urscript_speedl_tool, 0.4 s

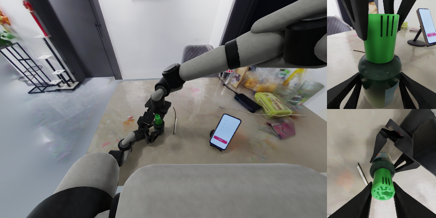R -26 418 350, -1 100 1, -92 -1 40, 37. L -30 496 347, 86 9 50, 50 0 -86, 62. Base. Camera 543, 0 72 70, 100 1 0

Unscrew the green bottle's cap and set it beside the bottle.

speedl(in_tool([-0.001, 0.000, -0.005, 0.00, 0.01, -0.71]), a=5) # right
rq_move(255) # right
speedl(in_tool([0.000, 0.001, 0.001, -0.01, 0.00, 0.00]), a=5) # left
rq_move(195) # left
set_base([0.000, 0.000, 0.000])
